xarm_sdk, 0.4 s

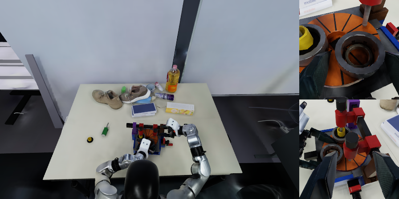R 365 -82 207, 19 84 -50, 98 -21 3, 44. L 327 -16 104, 84 -31 -45, -34 -94 2, 67. Camera -84 -17 987, 66 2 -75, 7 -100 3
right.set_servo_cartesian([364.5, -82.3, 207.2, 177.0, -60.1, 80.4])
right.set_gripper_position(436)
left.set_servo_cartesian([326.8, -15.5, 104.0, 177.6, -63.5, -17.8])
left.set_gripper_position(670)

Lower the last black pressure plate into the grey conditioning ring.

right.set_servo_cartesian([364.5, -82.3, 207.1, 177.1, -60.1, 80.4])
right.set_gripper_position(439)
left.set_servo_cartesian([311.8, -10.0, 113.1, 177.1, -63.7, -17.7])
left.set_gripper_position(671)
